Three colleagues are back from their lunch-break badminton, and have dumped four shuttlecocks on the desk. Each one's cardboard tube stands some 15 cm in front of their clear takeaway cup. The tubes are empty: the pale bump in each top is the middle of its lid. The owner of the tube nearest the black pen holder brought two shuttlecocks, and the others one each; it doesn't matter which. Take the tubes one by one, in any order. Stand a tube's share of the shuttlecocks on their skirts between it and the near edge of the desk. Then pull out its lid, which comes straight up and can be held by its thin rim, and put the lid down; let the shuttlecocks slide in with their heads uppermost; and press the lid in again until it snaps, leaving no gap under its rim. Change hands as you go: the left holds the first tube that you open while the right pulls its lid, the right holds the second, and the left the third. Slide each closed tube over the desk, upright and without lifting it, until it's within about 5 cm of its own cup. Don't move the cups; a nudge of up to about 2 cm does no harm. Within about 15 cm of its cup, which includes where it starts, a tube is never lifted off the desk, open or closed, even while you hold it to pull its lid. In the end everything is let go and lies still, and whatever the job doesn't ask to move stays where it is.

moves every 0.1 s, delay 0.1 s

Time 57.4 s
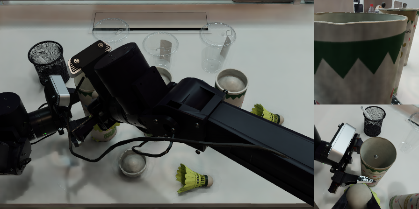C554 R471619340446564555569497572016 L470650358588511547547500412065

R490469536503500503490
R483491540503497505490
R479506537503495507490
R484516524502496505490
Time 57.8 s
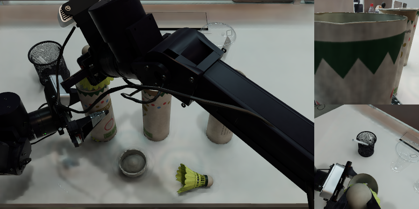C554 R467608354442557558570498572016 L470650358588511547547500412065

R491516511501498503490
R495507502
R497502500
R499499499
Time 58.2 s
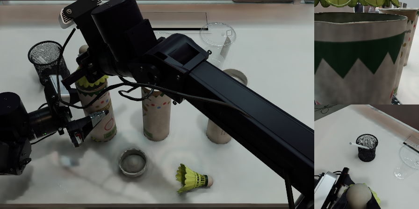C554 R464613359439555557568499573016 L470650358588511547547500412065

hold
hold
R499498499
R499498499
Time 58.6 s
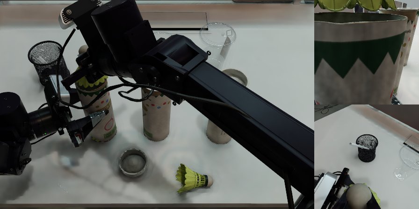C554 R464614359439555557568499573016 L470650358588511547547500412065

R500498499
R500498499
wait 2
R500504500
R500508500
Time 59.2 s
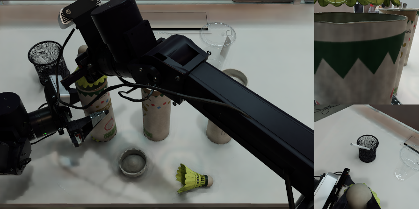C554 R464613359439554557568499573016 L470650358588511547547500412065

R500516501
R499521501
R500526501
R500526502
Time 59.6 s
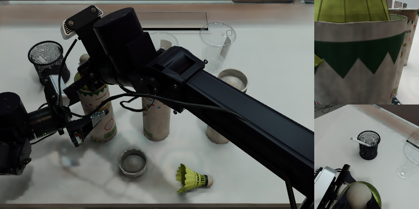C554 R464620358438555556567500574016 L470650358588511547547500412065

R500513502
R500503502
R501497502
R501499502
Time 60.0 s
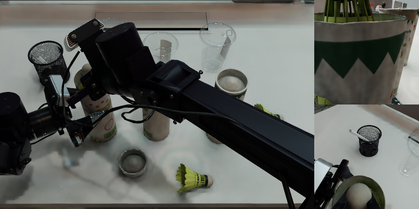C554 R463625358438555557568500574016 L470650358588511547547500412065

R501500502
R501500502
hold
R501500501500500500540
R501499500500500500540
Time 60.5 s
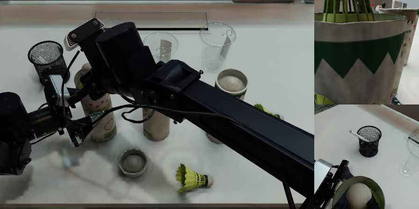C554 R463625359438554557567500574020 L470650358588511547547500412065

R503493498500500500540
R505488495500500500540
R513489481502500496527
R520494468504501492512
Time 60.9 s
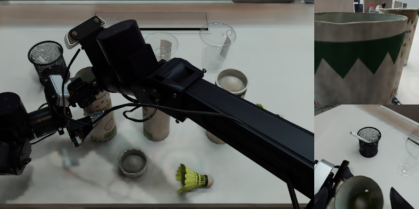C554 R465622357438554557568499574077 L470650358588511547547500412065

R523515459505501490500
R523533456506500489500
R526547462505500493500
R527548467503500498500
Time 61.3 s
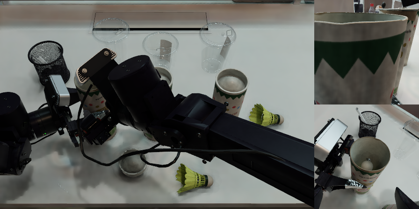C554 R473627344444558560567488573083 L470650358588511547547500412065

R527547473501499504500
R527548477499499507500
R524550482496499510500
R522549485495498511500
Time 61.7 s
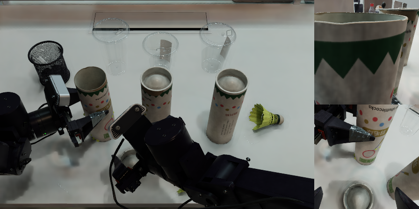C554 R486650330443557559565488575083 L470650358588511547547500412065

R512538492496499509500
R503529497497499506500
R499515499498499504500
R499508498
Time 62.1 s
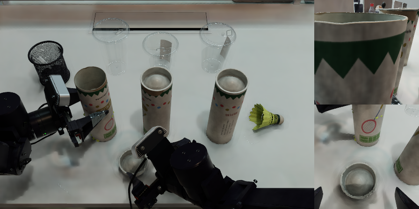C554 R491663328438554556566497575083 L470650358588511547547500412065

R500504499
R500505498
R501506498
R501506498
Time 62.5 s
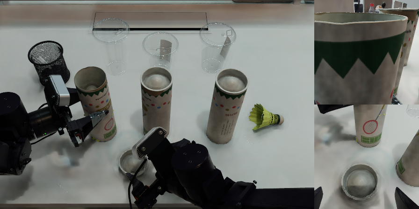C554 R490662328436553556565498576083 L470650358588511547547500412065

R501505498
R500503499
R500502499
hold
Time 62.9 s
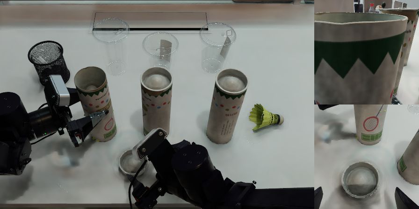C554 R491664328437554555565499576083 L470650358588511547547500412065

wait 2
R495508504
R490516509
R484520514
R481518517
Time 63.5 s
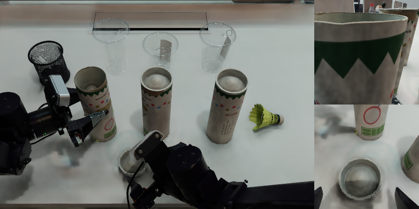C554 R489669329438556554565499576083 L470650358588511547547500412065

R484513514
R488508511
R492500508
R496497504
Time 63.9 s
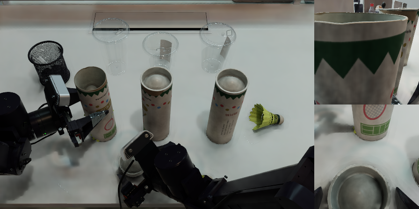C554 R484675333437556554565499576083 L470650358588511547547500412065

R498496502
R498496502
R498496502
R498497502
R499498501
R499498501
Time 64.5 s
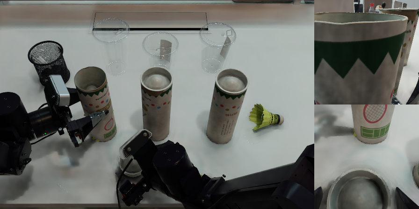C554 R483675334437555555565499576083 L470650358588511547547500412065

hold
hold
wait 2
R500500500500500500460
R500500500500500500460
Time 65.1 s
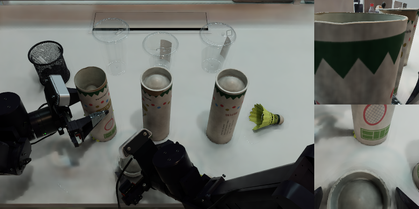C554 R483675334437554555565499576077 L470650358588511547547500412065

R500500500500500500460
R500500500500500500460
R500500500500500500460
R500500500500500500460
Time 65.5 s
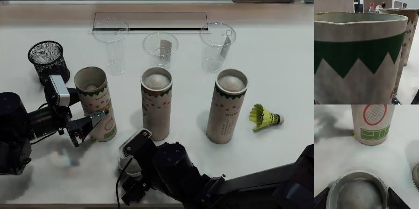C554 R483675334437554555565499576065 L470650358588511547547500412065

R500491500
R500481500
R497461501
R494448502
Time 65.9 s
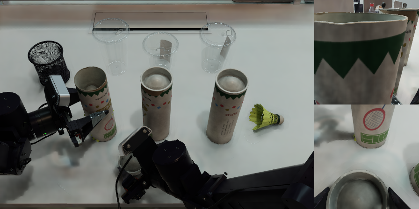C554 R483670334437554555565499576065 L470650358588511547547500412065

R493441503501499499490
R493441502
R493441504
R492440505500499498490
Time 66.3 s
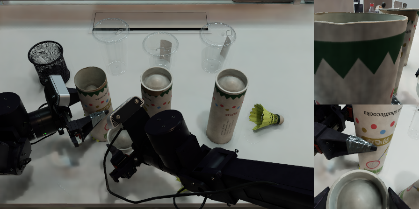C554 R479647337435552555565499576065 L470650358588511547547500412065

R491442509
R489445513
R483456526498501498490
R478471536497502497490
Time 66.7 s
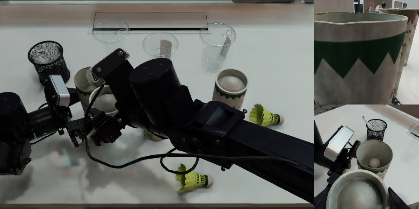C554 R474624341434551556564499577065 L470650358588511547547500412065

R479495540497503496490
R481509539497503497490
R489518524498502498490
R496520511
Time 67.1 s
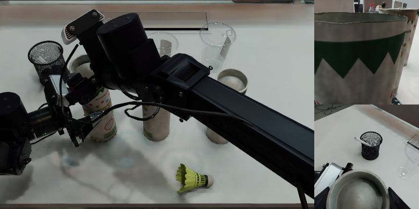C554 R464619357437553557567499575065 L470650358588511547547500412065

R499509503
R498501501
hold
hold
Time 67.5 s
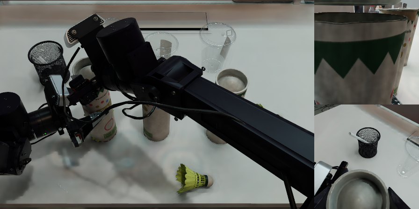C554 R464623359438554557567499574065 L470650358588511547547500412065

hold
hold
R500503499
R500506499
R500509499
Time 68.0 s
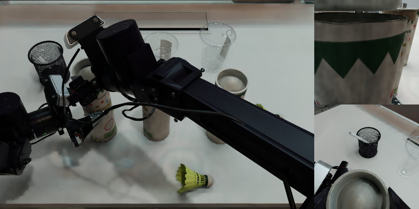C554 R464624359438554557567499574065 L470650358588511547547500412065

R500509499
R501508499
R502507499
R502506499
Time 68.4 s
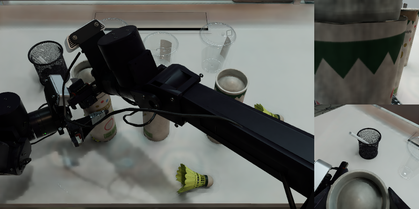C554 R463625359437552558567499574065 L470650358587511547548500412065

R502506498
R502506498
R502506499
R502506499
R502506499
R502506499
R502505499
R502505499
hold
R499496503
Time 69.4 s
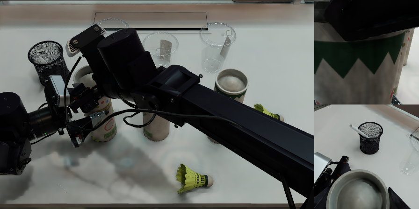C554 R464628358438555556567500575065 L470650357588511547547501412065

R499496503
R499496503
R500496502
R500497502
R500497501
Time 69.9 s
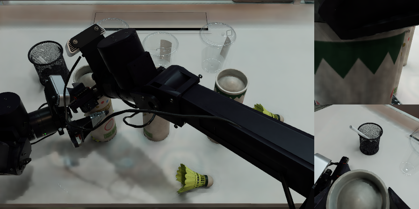C554 R463628358438555556567500574065 L470650357588511547547501412065

R500497501
R500498501
R500498500
R499498500500500500514
R499498500500500500510
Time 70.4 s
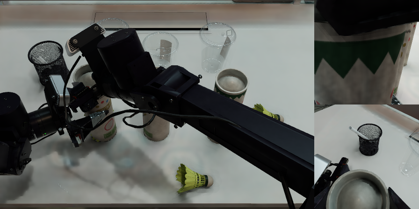C554 R463627358438554557567499574066 L470650358588511547547500412065

R500496500500500500509
R500496499
R502494496
R504492494
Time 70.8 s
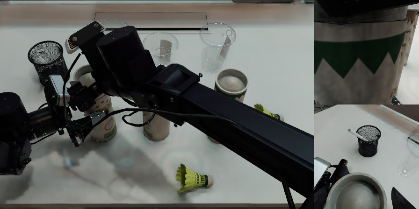C554 R464626359438554557568499574075 L470650358588511547547500412065

R504493495
R502494497
R501498497
R500498497
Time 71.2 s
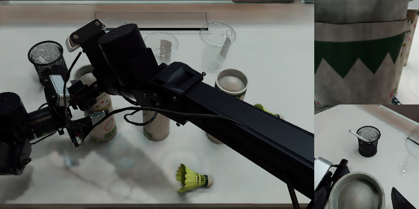C554 R464625358438554557568499574075 L470650358588511547547500412065

R500498497
R501498498
R500498498
R499498498
hold
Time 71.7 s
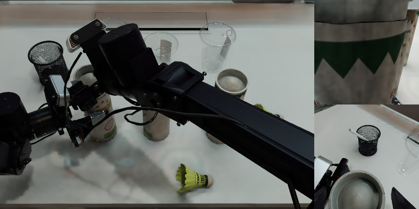C554 R465625358439554557568499574075 L470650358588511547547500412065

hold
hold
R500500499500500500482
R500501498500500500482
R500506499500500500490
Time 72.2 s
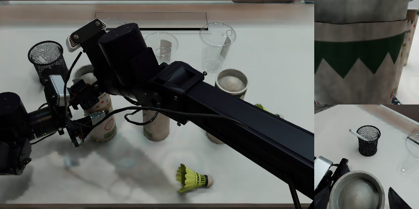C554 R465624358439554557568499574063 L470650358588511547547500412065

R500511500
R499513501
R499516500
R500515500
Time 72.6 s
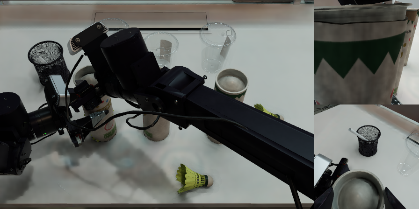C554 R465626358438553558568499574058 L470650358588511547547500412065

R500512500
R501512499
R501512499
R501508498498500498500
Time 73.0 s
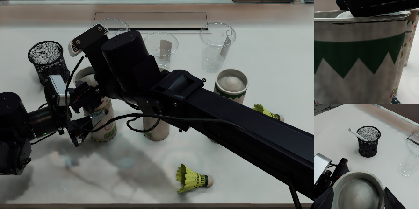C554 R464626358437552558568499574058 L470650358587511547548500412065

R501503498498500498500
R501497498498500498500
R501491499
R500492500
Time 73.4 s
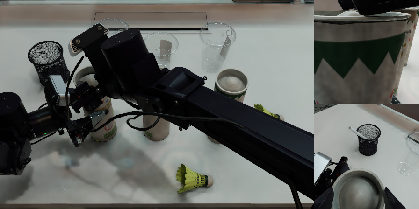C554 R465626357438554557568499574058 L470650358588511547547500412065

R499496501
hold
hold
hold
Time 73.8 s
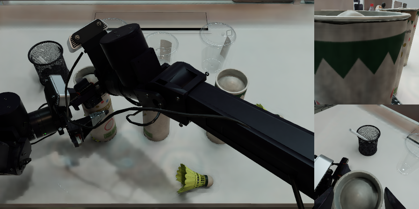C554 R465624357438554557568499574058 L470650358588511547547500412065

hold
hold
hold
hold
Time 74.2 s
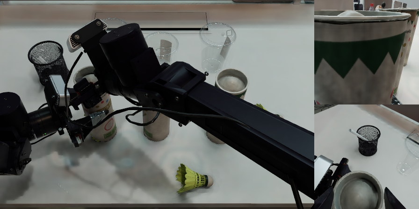C554 R465624357438554557568499574058 L470650358588511547547500412065

hold
hold
R506491497499500500483 L500500502
R512483494498500500483 L500499504500499500490
R534486501491502498491 L501499512500496500490
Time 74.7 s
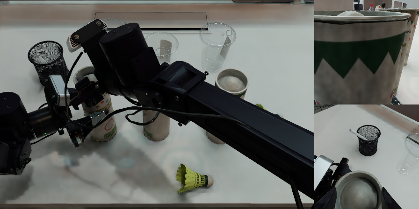C554 R466624357439555557567499574047 L470650358588511547547500412065

R553490511485504498500 L501498519500494499490
R568503519479507498500 L499498530501490500490
R568512517477508498500 L499498536501487500490
R564515512475509500500 L498498539501486500490
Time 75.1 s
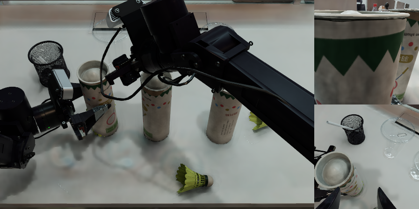C554 R485620363443565550573511568042 L471650363586511550550499414066

R562519511475510502500 L498497538501486500490
R563524509473513504500 L498497538500486500490
R564524508472516505500 L498497538500486499490
R564524504470521507500 L497497535501487499490
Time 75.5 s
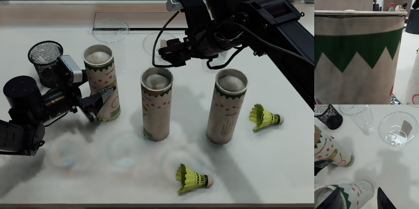C554 R506624369447575539580528553042 L472650374580511559560499420066

R562526499468524509500 L497497531501488499490
R561529493464530511500 L496497521501492500490
R561531490461535512500 L496498511500495500490
R559532485458540512500 L495498506500496500490
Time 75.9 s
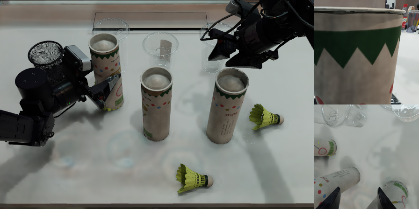C554 R534633372450583524586551503042 L474649384574511566567499426066

R556532482457543512500 L495498506501496500490
R552531478457545511500 L495498506501496500490
R549531477457545510500 L495498506501496500490
R545533476458544508500 L495498505500496500490
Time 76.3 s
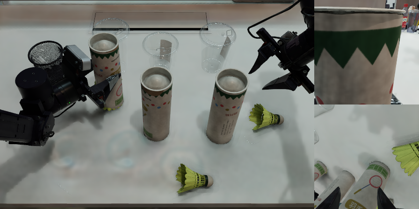C554 R556644370448585510561545435042 L474649384574511567567499426066

R543535475458543507500 L497498504
R530529479468534505500 L497499503
R518524482476524504500 L497498503
R505511489487512503500 L498498501
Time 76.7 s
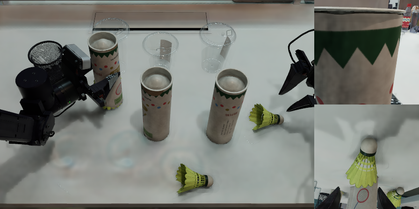C554 R572655366445584500521514403042 L473649385572511568569499427066

R498504494493505503500 L498499501
R497500495496502502500
R497500495497501501500
R497500494497500501500
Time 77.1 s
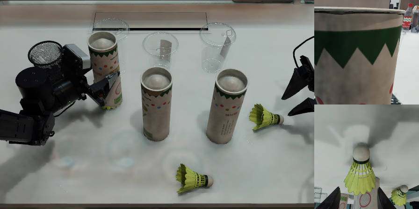C554 R573658365444583499511506401042 L473649385572511569569499428066

R497499494497500501500
R498498496
R498499497
R499499498
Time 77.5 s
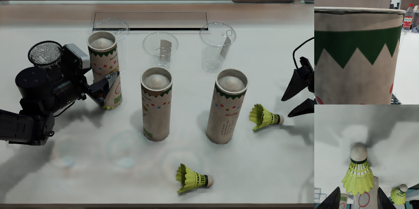C554 R573658364444583498511504401042 L473649385571511569570499428066

hold
hold
hold
R496511501 L501499499501501499517
R493523503500501500500 L501499499501501499517
